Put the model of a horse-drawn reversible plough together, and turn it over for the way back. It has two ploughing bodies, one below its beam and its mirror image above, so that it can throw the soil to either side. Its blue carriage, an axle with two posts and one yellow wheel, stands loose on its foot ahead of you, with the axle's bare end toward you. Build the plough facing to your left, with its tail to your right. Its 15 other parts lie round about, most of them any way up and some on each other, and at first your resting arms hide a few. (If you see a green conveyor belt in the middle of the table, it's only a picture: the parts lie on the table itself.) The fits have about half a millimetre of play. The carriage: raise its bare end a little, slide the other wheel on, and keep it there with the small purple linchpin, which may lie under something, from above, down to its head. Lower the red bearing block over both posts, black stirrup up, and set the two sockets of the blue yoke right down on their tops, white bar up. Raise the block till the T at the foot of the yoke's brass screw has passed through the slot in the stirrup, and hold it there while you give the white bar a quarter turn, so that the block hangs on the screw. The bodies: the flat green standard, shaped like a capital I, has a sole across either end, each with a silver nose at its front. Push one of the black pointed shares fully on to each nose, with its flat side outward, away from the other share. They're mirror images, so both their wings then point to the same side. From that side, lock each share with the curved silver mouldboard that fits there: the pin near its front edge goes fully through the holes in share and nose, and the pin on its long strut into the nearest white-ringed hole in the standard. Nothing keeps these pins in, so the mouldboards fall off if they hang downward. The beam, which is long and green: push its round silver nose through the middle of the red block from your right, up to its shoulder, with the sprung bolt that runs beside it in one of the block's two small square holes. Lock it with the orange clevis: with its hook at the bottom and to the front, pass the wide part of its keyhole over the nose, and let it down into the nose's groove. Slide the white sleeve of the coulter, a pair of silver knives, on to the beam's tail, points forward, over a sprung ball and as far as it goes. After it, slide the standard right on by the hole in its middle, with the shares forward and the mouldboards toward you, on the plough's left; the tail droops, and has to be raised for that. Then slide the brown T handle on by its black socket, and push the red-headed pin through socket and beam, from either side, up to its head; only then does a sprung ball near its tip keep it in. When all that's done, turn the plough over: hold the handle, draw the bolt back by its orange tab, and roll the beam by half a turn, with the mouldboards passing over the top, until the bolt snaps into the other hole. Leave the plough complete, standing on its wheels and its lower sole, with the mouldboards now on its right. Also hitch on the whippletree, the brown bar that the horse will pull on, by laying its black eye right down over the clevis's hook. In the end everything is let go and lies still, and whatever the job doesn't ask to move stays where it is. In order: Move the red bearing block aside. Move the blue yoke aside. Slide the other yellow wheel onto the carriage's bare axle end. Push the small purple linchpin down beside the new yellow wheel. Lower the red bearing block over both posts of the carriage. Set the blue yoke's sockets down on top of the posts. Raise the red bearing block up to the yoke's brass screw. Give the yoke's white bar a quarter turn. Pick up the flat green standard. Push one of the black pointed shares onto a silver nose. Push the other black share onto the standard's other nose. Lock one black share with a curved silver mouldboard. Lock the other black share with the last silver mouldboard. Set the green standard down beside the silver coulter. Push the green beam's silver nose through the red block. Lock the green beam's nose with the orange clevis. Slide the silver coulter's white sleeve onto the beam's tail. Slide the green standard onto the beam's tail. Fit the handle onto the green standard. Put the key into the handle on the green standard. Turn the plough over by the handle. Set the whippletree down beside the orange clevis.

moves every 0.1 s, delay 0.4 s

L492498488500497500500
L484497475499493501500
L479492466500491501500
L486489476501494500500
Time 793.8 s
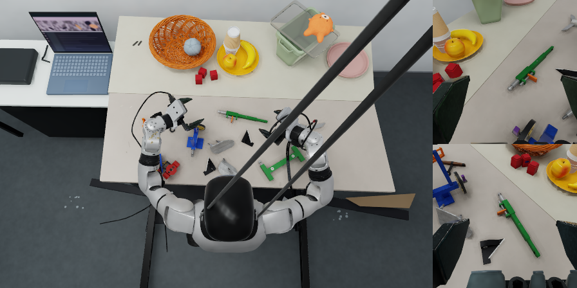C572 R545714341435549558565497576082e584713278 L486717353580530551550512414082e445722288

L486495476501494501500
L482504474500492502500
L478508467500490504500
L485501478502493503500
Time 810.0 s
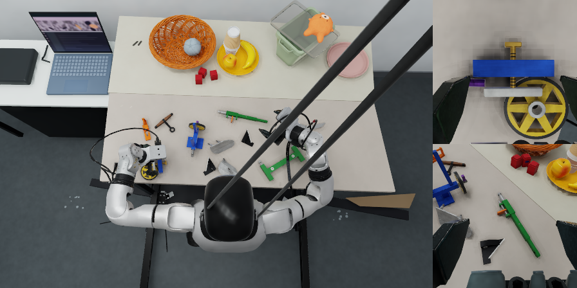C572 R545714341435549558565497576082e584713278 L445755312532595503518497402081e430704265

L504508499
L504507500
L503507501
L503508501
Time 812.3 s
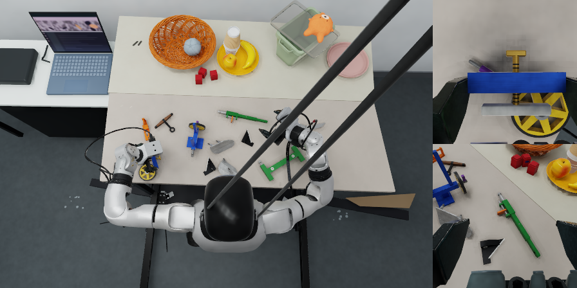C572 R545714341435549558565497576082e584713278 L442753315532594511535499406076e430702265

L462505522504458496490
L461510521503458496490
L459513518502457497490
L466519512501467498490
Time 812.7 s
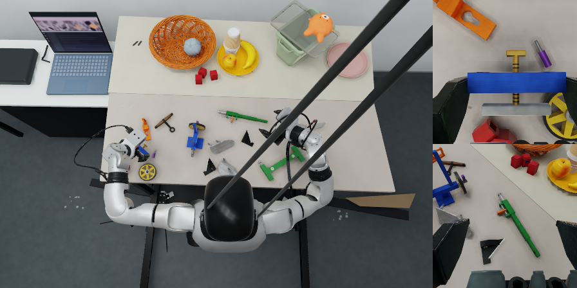C572 R545714341435549558565497576082e584713278 L429750326524590536579503439076e430704267

L475523506500477499490
L485515502500489501490
L492503502501496501490
L496495502
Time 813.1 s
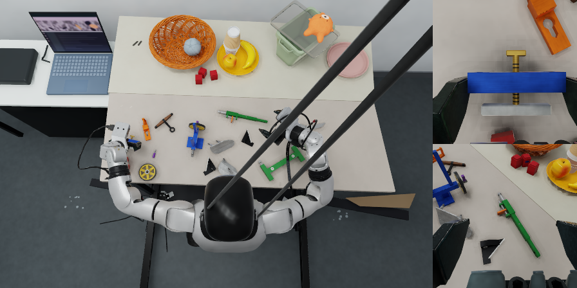C572 R545714341435549558565497576082e584713278 L418752334511587548598500479076e432710274

L499495503
L499495503
L500495503
L500496502
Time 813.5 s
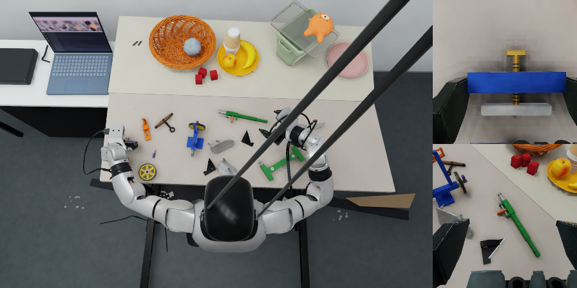C572 R545714341435549558565497576082e584713278 L412760335502588548600498499076e435713277

L500497502
L500498501
hold
hold
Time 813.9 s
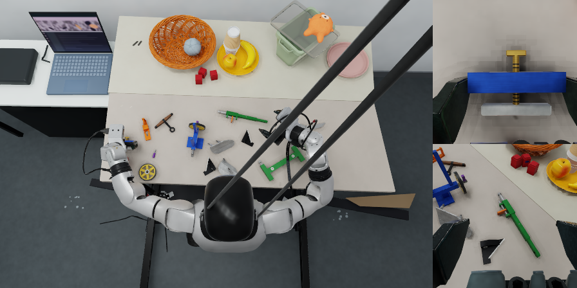C572 R545714341435549558565497576082e584713278 L412759335502587549600499499076e435713277

hold
L500503499
L500505499
L500507500499500500490
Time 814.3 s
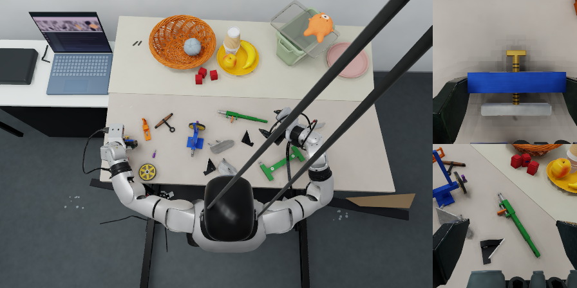C572 R545714341435549558565497576082e584713278 L412758336502587550600499499076e435713278

L501508501
L500507499
L501504500
L501503499
L501504499
L501503499
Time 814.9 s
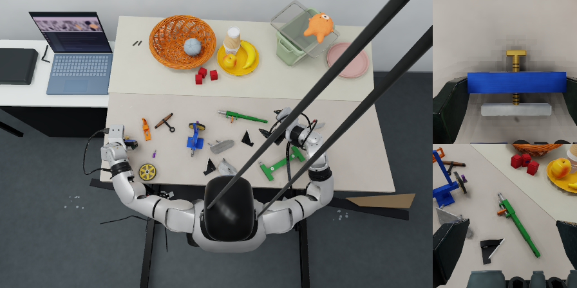C572 R545714341435549558565497576082e584713278 L411760336501587549600499499076e435713278

L501503499
L501503499
L501503499
L501503499
L501503499
L500500500
hold
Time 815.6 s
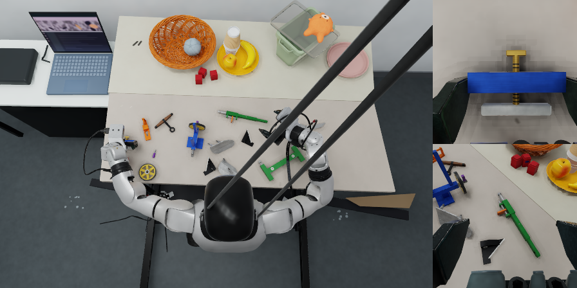C572 R545714341435549558565497576082e584713278 L411760336501587550600499499076e435713278

hold
hold
hold
L500500500501500500514
L500500500501500500506
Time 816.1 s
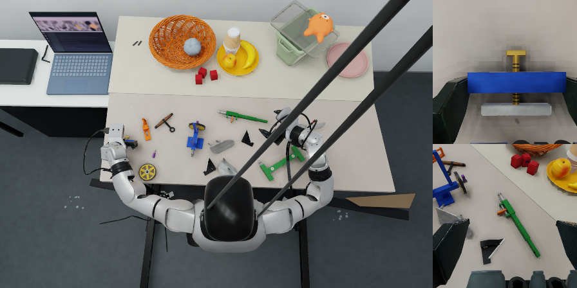C572 R545714341435549558565497576082e584713278 L411760336501587549600499499076e435713278

L500500500501500500505
hold
hold
hold
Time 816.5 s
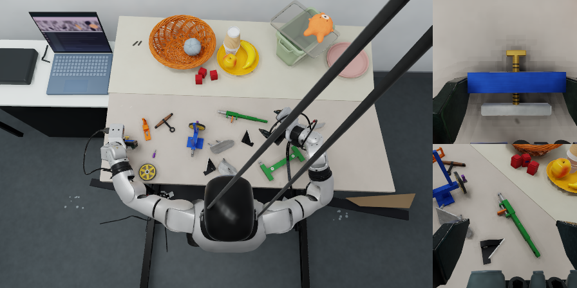C572 R545714341435549558565497576082e584713278 L411760336501587549600499499078e435713278

L501498499
L501496498
L500489495
L499482492
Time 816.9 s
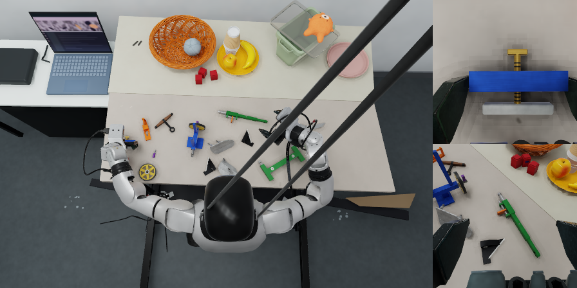C572 R545714341435549558565497576082e584713278 L411760336501587549600500499080e435713278

L499476490
L500474491
L501481496
L501488500
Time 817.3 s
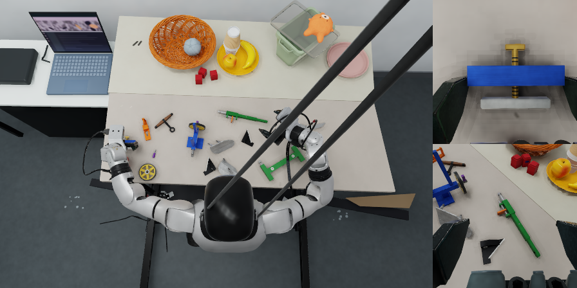C572 R545714341435549558565497576082e584713278 L411759334501587549600500499081e434713276

L500495501
L498496500
L498496501
L498496501
